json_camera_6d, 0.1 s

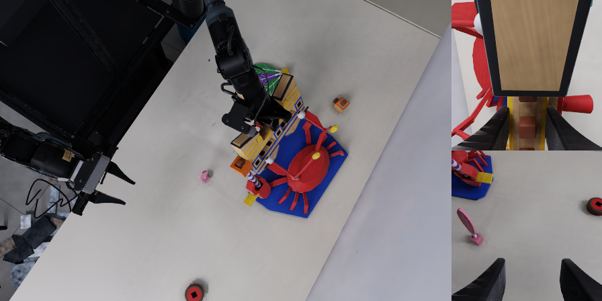R -234 93 741, 71 46 54, -41 89 -21, 43. L 107 -68 808, 40 49 77, -70 -38 60, 31. Camera 964, 0 -21 -98
{"right": {"position": [-0.234, 0.093, 0.741], "rotation": [0.577, 0.072, -0.814, -0.412, 0.886, -0.213], "gripper": 0.043}, "left": {"position": [0.107, -0.068, 0.808], "rotation": [-0.594, 0.781, -0.194, -0.700, -0.382, 0.603], "gripper": 0.031}}

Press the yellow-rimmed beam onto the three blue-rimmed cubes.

{"right": {"position": [-0.232, 0.091, 0.733], "rotation": [0.556, 0.062, -0.829, -0.412, 0.887, -0.209], "gripper": 0.043}, "left": {"position": [0.106, -0.068, 0.808], "rotation": [-0.594, 0.780, -0.194, -0.700, -0.383, 0.603], "gripper": 0.000}}
